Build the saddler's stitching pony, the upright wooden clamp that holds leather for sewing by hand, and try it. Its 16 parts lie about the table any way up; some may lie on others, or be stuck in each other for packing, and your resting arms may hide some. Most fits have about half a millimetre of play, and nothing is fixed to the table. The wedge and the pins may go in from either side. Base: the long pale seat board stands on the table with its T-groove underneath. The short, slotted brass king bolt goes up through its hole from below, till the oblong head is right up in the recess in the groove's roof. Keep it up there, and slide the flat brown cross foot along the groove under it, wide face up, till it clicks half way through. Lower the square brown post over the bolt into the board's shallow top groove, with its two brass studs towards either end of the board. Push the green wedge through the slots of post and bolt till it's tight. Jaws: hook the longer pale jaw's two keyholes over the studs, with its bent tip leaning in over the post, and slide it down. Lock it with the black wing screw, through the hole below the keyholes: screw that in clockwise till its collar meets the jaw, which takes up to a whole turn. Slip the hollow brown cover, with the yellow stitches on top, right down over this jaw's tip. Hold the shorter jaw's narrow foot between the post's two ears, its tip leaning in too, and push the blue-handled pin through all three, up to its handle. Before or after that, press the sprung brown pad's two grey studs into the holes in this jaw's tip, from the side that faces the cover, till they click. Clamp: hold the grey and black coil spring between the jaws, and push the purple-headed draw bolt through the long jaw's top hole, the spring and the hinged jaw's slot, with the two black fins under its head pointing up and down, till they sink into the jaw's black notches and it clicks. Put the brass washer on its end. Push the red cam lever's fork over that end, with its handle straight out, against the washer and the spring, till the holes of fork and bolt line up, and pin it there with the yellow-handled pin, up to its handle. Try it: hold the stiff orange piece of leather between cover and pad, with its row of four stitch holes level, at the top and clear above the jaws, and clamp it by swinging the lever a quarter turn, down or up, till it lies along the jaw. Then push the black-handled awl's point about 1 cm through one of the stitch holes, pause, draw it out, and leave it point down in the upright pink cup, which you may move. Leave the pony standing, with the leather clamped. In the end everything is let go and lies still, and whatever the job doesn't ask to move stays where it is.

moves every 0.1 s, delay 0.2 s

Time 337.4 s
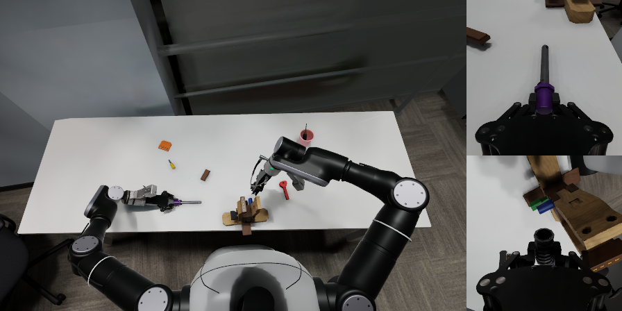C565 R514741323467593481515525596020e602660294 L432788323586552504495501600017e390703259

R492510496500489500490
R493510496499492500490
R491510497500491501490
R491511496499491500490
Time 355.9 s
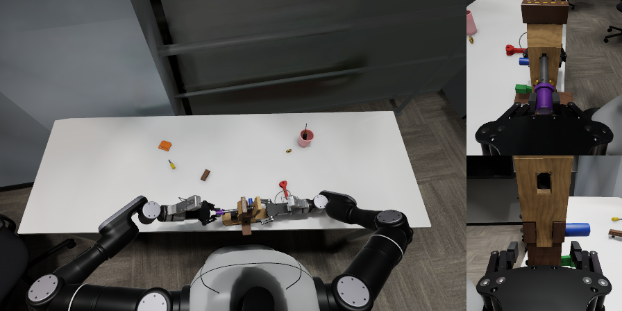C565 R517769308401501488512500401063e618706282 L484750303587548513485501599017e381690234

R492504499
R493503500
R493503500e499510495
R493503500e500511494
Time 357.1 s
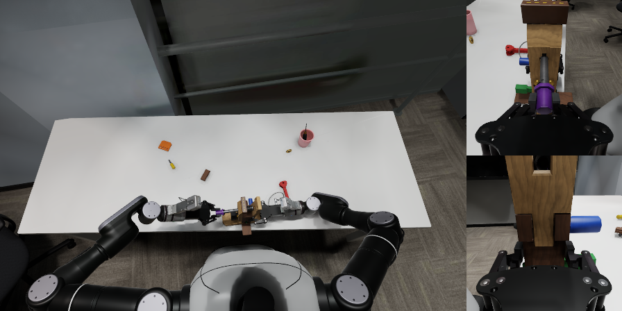C565 R511772307401500487513499401048e615711282 L484750303587548513485501599017e381690234

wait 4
L501500500501500500490
L502500500503501501490
L503500500504501501490
L503500500503501501490
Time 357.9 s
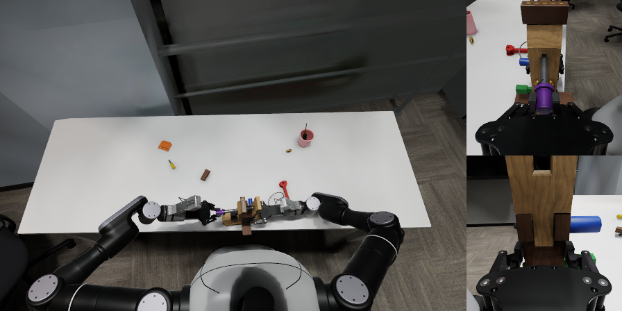C565 R511772307401500487513499401048e615711282 L484750303586549513485499599017e381690234

L504500500
L506500500
L507500500
L507500500
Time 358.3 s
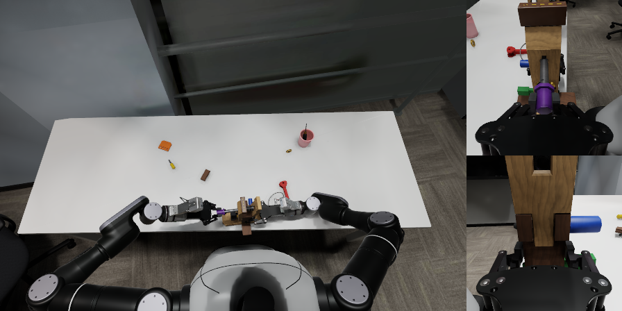C565 R511772307401500487513499401048e615711282 L485750304586549514486496599017e381690235

L506500500
L506500500
L506500500
L506500500
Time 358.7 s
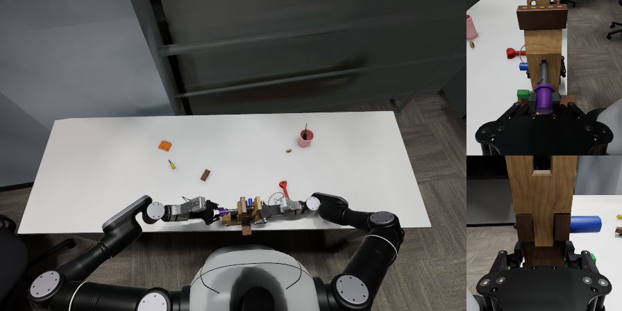C565 R511772307401500487513499401048e615711282 L488750304586549514486496599017e381690237

L506500499
L506500499
L507500500
L508500500
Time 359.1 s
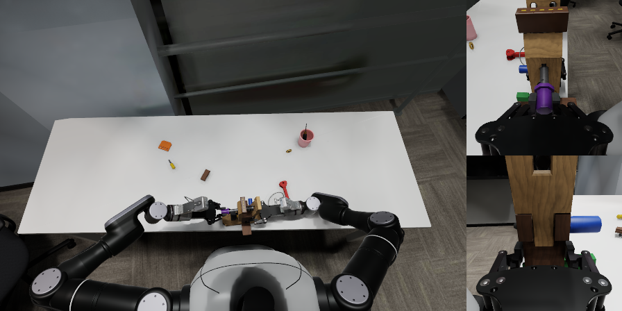C565 R511772307401500487513499401048e615711282 L489750304586549514486496599017e381690239

L508500500
L508500500
L508500499
L508500499
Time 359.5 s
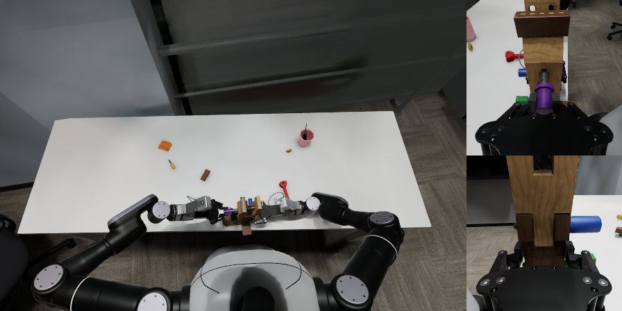C565 R511772307401500487513499401048e615711282 L492750305586549514486496599017e382691241

L508500500
L509500500
L506500499
L502500499
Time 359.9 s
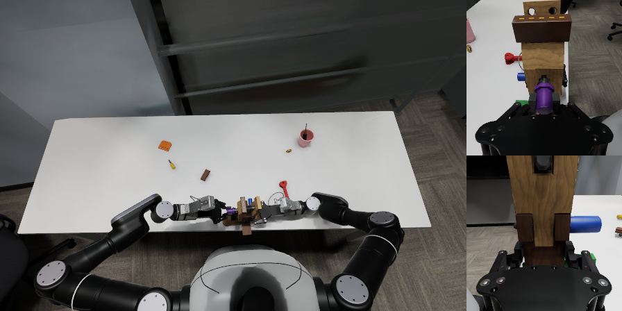C565 R511772307401500487513499401048e615711282 L495750305586549514486496599017e382691243

hold
hold
L501500499500500500515
L501500499500500500515
L501500499500500500513
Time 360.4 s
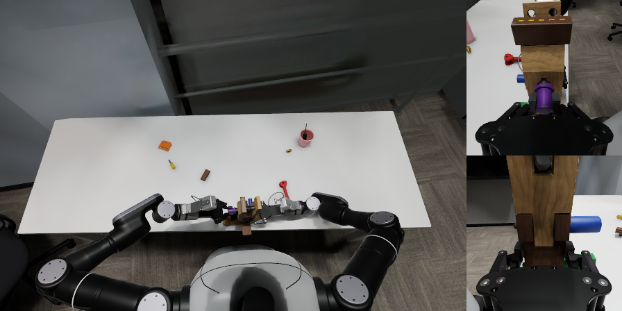C565 R511772307401500487513499401048e615711282 L495750305586549514486496599018e382691244

hold
hold
hold
hold
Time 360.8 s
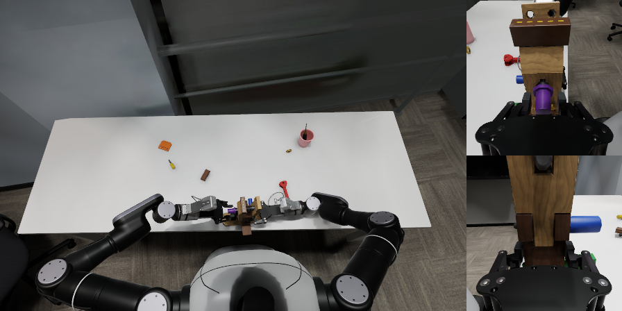C565 R511772307401500487513499401048e615711282 L495750305586549514486496599031e382691244

L500500500494499496500
L500500500487497491500
L499502502484495490500
L499504501484496491500
L499503500484496491500
L499503501484496491500
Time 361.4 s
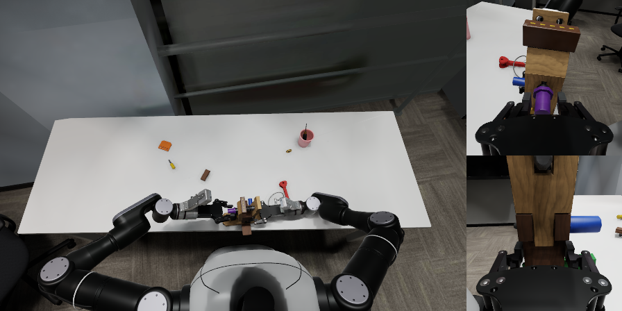C565 R511772307401500487513499401048e615711282 L496750305592537509482521596031e383693245

L500502500484496490500
L500503501484496490500
L499503500484496491500
L499503501484496491500
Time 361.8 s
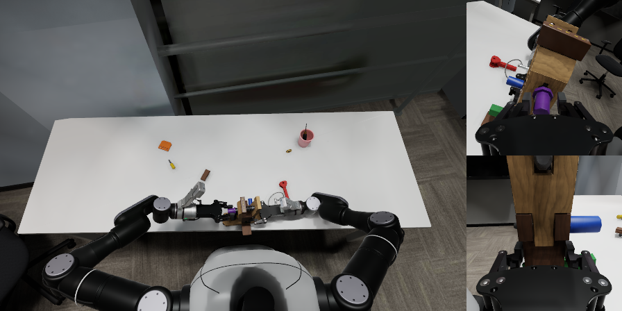C565 R511772307401500487513499401048e615711282 L496749305596526507482543589031e384694247

L499503501484496490500
L499504500484496490500
L500504500484496491500
L500503500484496491500
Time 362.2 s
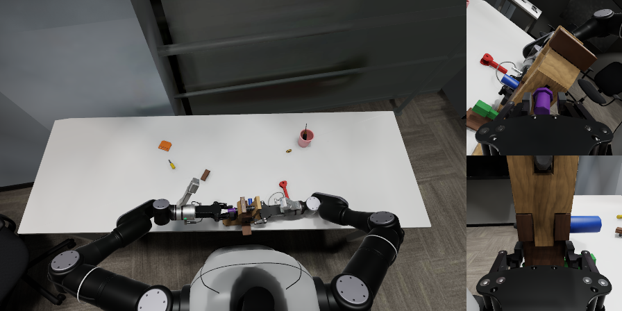C565 R511772307401500487513499401048e615711282 L496749305599512509486566574031e385697249

L499503500484496491500
L499504500484496491500e502512499
L500503500490498495469e502510498
L500502500497500498469
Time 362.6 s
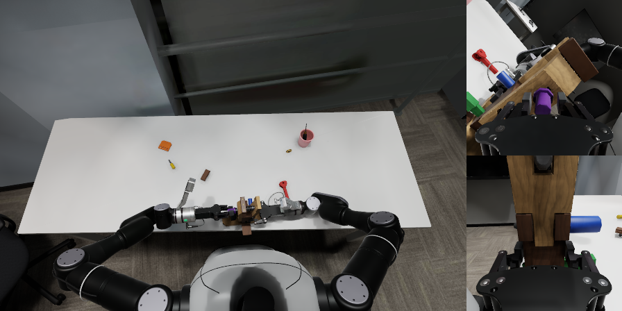C565 R511772307401500487513499401048e615711282 L496750305599501512492582557025e386700250

L499500501500500499480
L499500501500500500483
L499500501500500500483
L499500501500500500483
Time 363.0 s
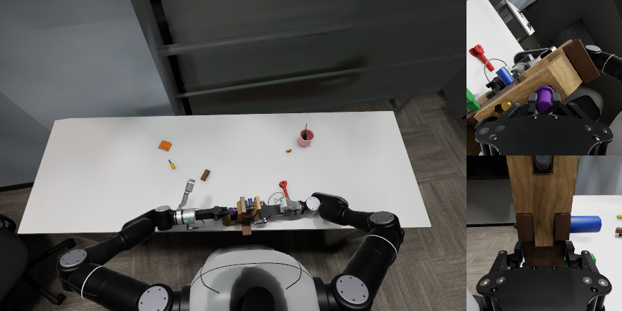C565 R511772307401500487513499401048e615711282 L496750305599500512493583556018e386702250

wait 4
L500500500509500501490
L500500500517500501490
L500500500518499501490
L501501500518500501490
L501500500519500502490
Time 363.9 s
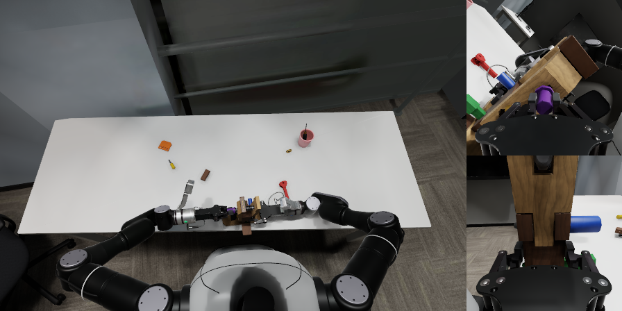C565 R511772307401500487513499401048e615711282 L496750305599500513491568573018e386702250

L501500500519500502490
L500500500519500501490
L500500500518500501490
L501501500518500502490
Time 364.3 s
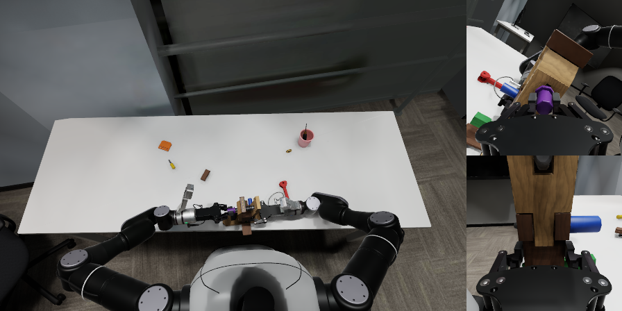C565 R511772307401500487513499401048e615711282 L496750305599499512489545589018e386702250

L501500500519500502490
L501500500519500501490
L501501499519500501490e501507497
L501501499511500501490e500506497
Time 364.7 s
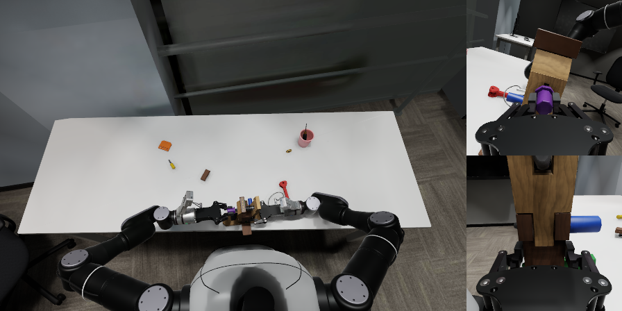C565 R511772307401500487513499401048e615711282 L496750305599499512488518598018e386703250

hold
hold
hold
L501500500497499500490
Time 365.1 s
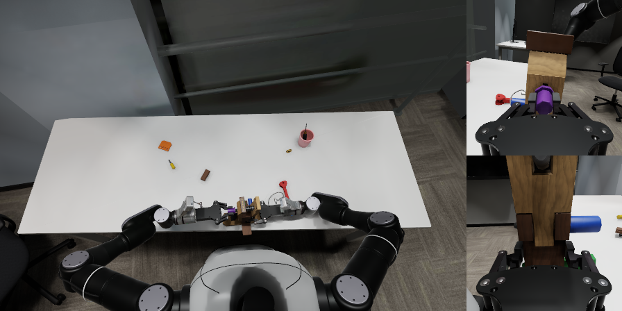C565 R511772307401500487513499401048e615711282 L496750305599499512488512599018e386704249

L501500500495499500490
L502500500497499500490
L503500500
L503500500
L504500500
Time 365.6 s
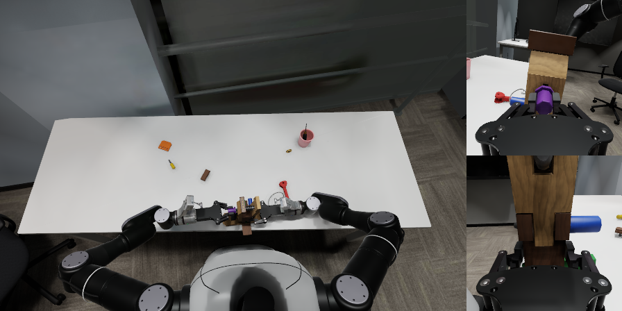C565 R511772307401500487513499401048e615711282 L497750305599499513487515598018e386704249

L504500500
L504500500
L505500500
L505500500
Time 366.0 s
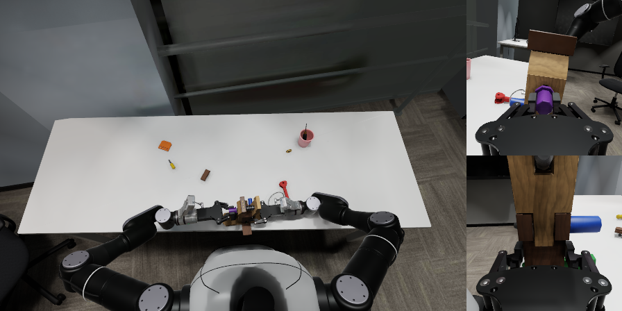C565 R511772307401500488512499401048e615711281 L498750306599499514487515598018e386704249

L505501499
L506501499
L500500500
L500500500
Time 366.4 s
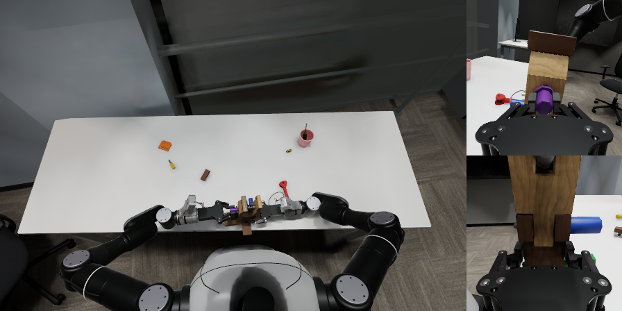C565 R511772307401500488512499401048e616711281 L498750306599499514486515598018e387705250

hold
hold
hold
hold
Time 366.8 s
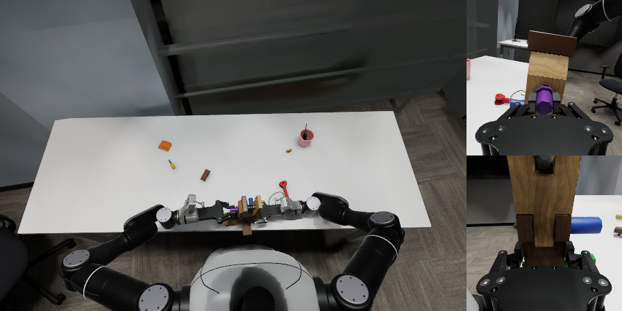C565 R511772307401500488512499401048e616711281 L498750306599499513487516598018e387704250

L501501499500500502490
L502501499
L503500499
L504501499
L504501499499501501490
L505501499
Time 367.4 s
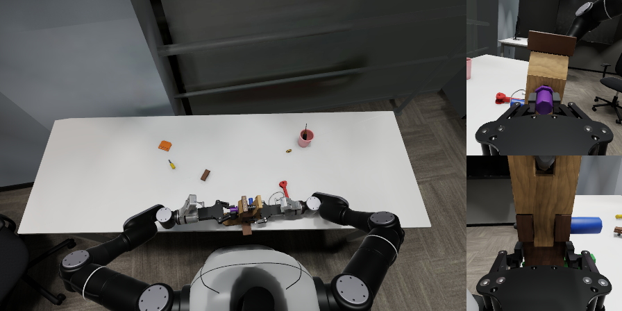C565 R511772307401500488512499401048e616711281 L498750306599501514486515598018e386704249

L506501499
L500500500500500500490
R499501499 L500500500
R499501498
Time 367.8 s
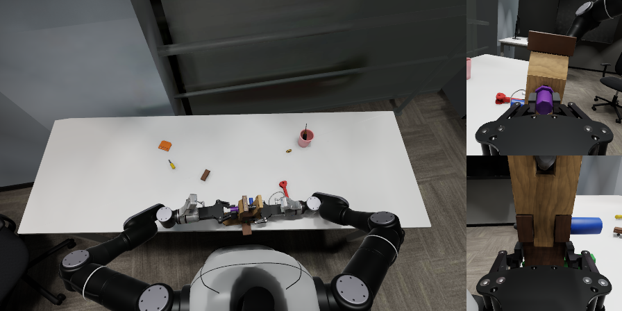C565 R511772307401500488512499401048e616711281 L499750306599501513487515598018e386704250

R499501498
R499501499
hold
R499501498 L502500500
R499501498 L503500500502500500490
R499501498 L504500500504500500490
R499500498 L505500500504500501490
R499501498 L504501500504501501490
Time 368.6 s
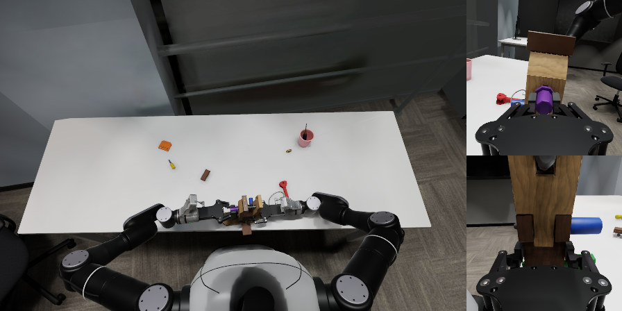C565 R511772307401500488512499401048e615711281 L499750307599501514486512598018e386704250

R499501498 L502501500499501500490
R498501498 L501501499493500499490
R498501498 L502501499492500499490
R499501498 L503501499494500499490
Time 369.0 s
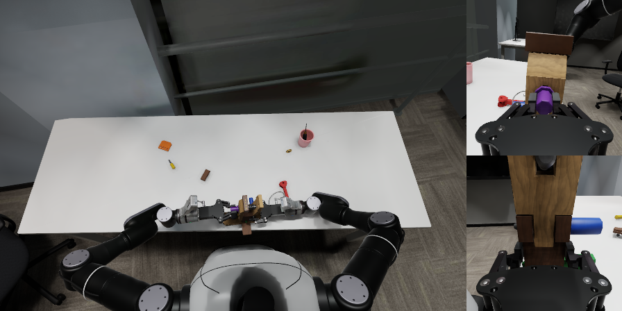C565 R511772307401500488512499401048e616711281 L499750307599501513487513598017e387704250

L504500500495500500490
L505500500495500500490
L504501499500500500490
R499501498 L503501499506500501490
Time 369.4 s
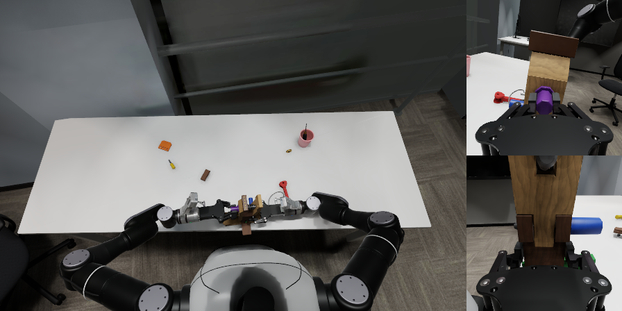C565 R511772307401500488512499401048e615711282 L500750307599501514486520597017e387704250

R499501498 L503501499505501501490
R499501498 L502501499
R499501498 L501501499
R499501498 L502501499
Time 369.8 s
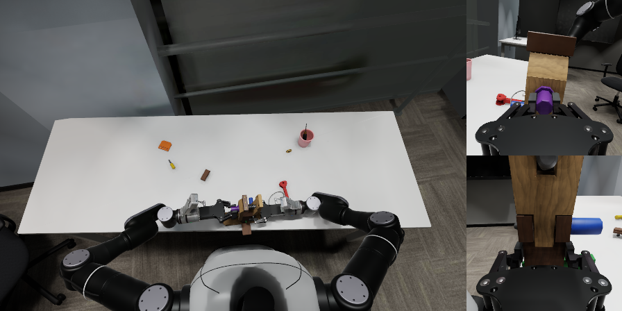C565 R511772307401500488512499401048e615711282 L500749307599501514486515598017e387704250

R499501498 L500500500
R499501498
R499501498
R499501498
R499501498
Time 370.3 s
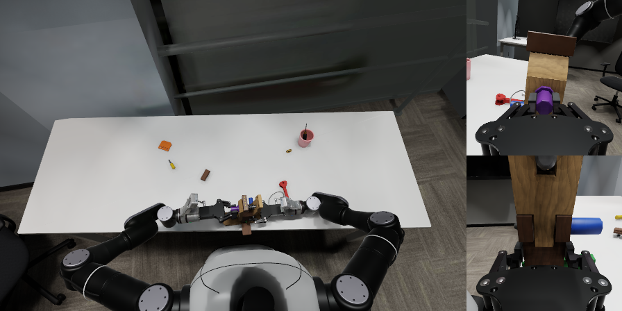C565 R511772307401500488512499401048e615711282 L499749307599501513487515598017e387704250

R500501498
R500501498
R499501498
R499501498
R500501498
R500501498
R499501498
R499501498 L499500500
R500501498 L498500499500500499490
R500501498 L498501499
L497501499
L497501499500499499490
L496501499
L496501500500499499490
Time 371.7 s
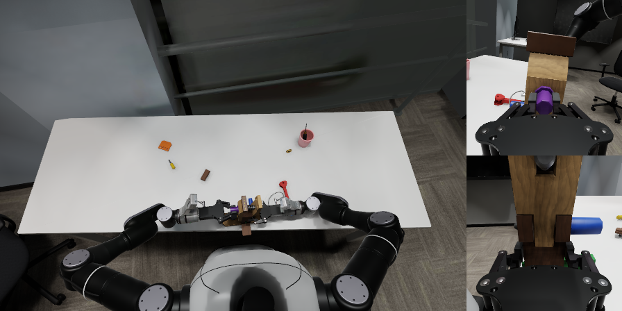C565 R511772307401500487513499401048e615711282 L499750306599500513487515598018e387704250

L496501500
L497501500
L498500500
hold
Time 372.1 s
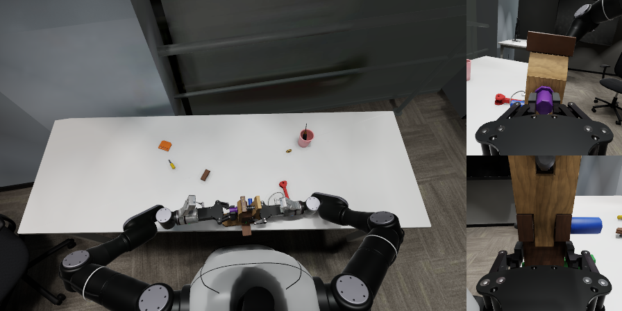C565 R511772307401500487513499401048e615711282 L498750306599499514487515598018e386704249

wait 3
L499500500499500499490
L498500500
L497500500
L497500500
L498500500
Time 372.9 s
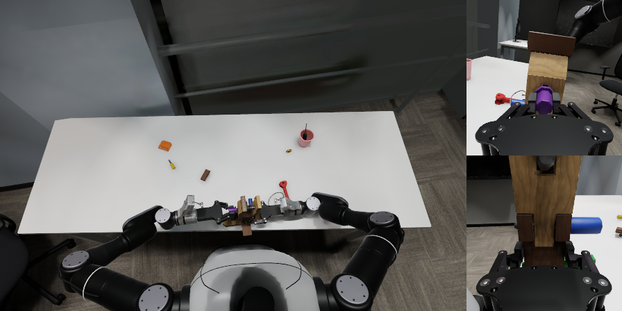C565 R511772307401500487513499401048e615711281 L497750306599499514487516598018e386704249

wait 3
L501500500
L502500500
L503500500
L504500500
L504500500
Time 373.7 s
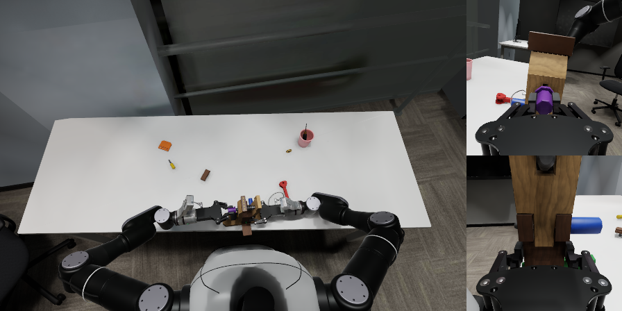C565 R511772307401500488512499401048e615711281 L497750306599499514486516598018e386704249

L504500500
L504500500
L504500500
L504500500
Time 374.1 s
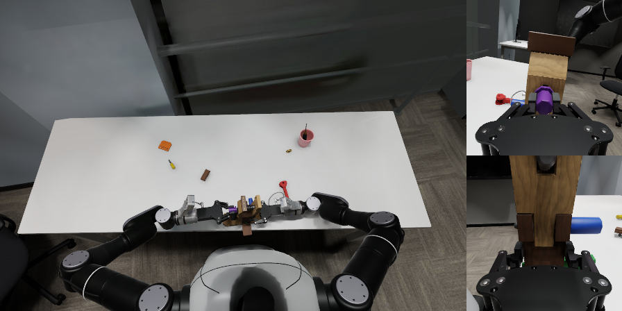C565 R511772307401500488512499401048e615711281 L498750306599498514486516598018e386704249

L504500500
L504500500
L505500500499501501490
L505499500
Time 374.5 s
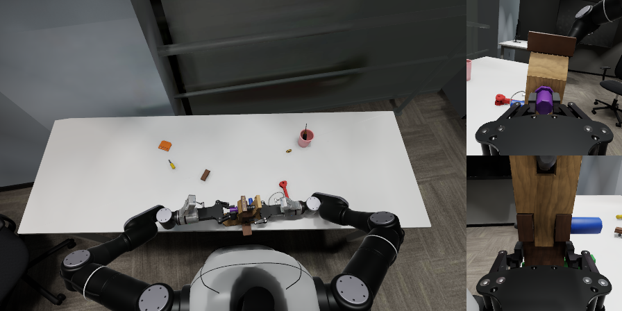C565 R511772307401500488512499401048e615711281 L499750306599498514486516598018e387705250

L504499500
L504500500
L505500500500500501490
L505500499
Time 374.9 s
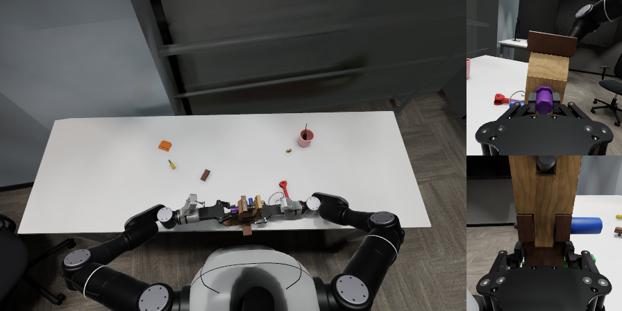C565 R511772307401500488512499401048e616711281 L499750306599499514487516598018e387705250

L500500500
R498500499 L500500500
R498500499
hold
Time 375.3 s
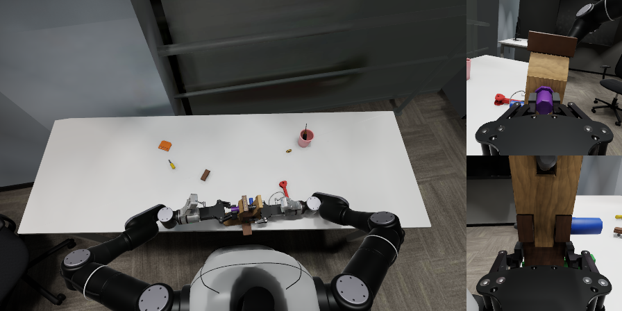C565 R512772307401500488512499401048e616711281 L500750306599500514487516598017e387705250

hold
L500500500
L499500500
L498500499
L497500499
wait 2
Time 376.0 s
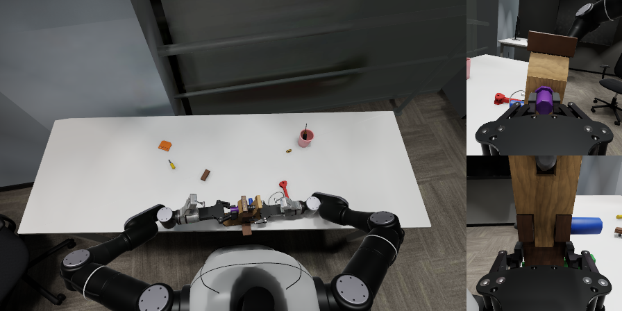C565 R511772307401500487513499401048e615711282 L499750306599500514487516598018e387704250

hold
hold
hold
L498500500
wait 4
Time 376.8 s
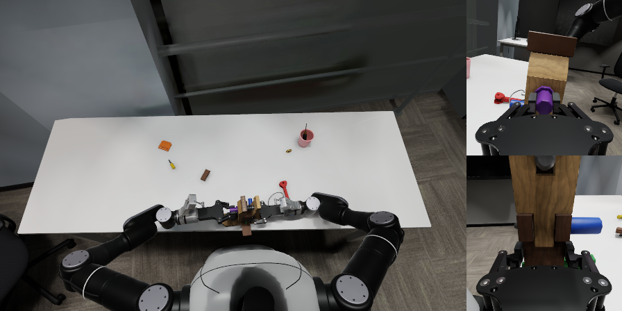C565 R511772307401500487513499401048e615711282 L498750306599500514487516598018e386704250

L501500501
L503500501
L504500501
L504500501
L503500501
L502500500
L502500500
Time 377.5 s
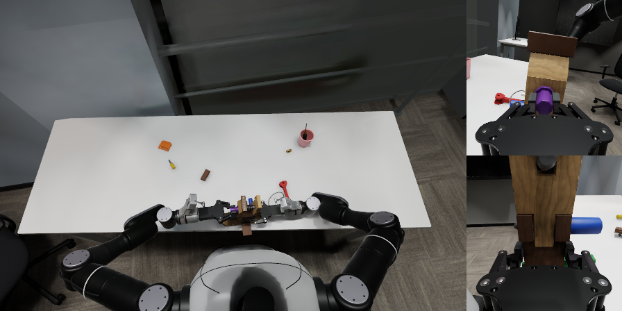C565 R511772307401500488512499401048e615711282 L499750306599500514487516598018e387704250

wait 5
L502500500500500500516
L502500500500500500516
L502500500500500500514
L501500498
L501500498
